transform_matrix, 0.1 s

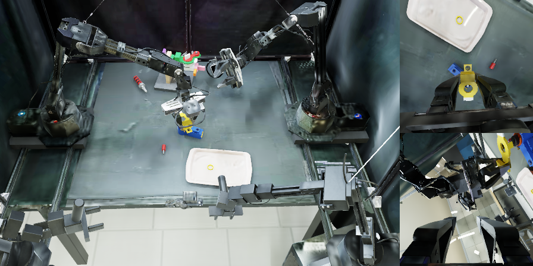R 58 -108 200, -79 62 6, -35 -36 -86, 31. L -44 8 90, -24 -11 -97, -41 91 0, 34. Camera -883 -16 1017, 65 -2 -76, -2 -100 0
right matrix: 0.512 -0.349 -0.785 0.058 0.700 -0.361 0.616 -0.108 -0.499 -0.865 0.059 0.200; gripper: 0.031
left matrix: -0.881 -0.411 -0.237 -0.044 -0.396 0.912 -0.107 0.008 0.260 -0.001 -0.966 0.090; gripper: 0.034

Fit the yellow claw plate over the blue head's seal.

right matrix: 0.512 -0.350 -0.785 0.058 0.699 -0.362 0.617 -0.108 -0.500 -0.864 0.059 0.200; gripper: 0.032
left matrix: -0.882 -0.408 -0.237 -0.044 -0.393 0.913 -0.108 0.008 0.261 -0.002 -0.965 0.082; gripper: 0.000
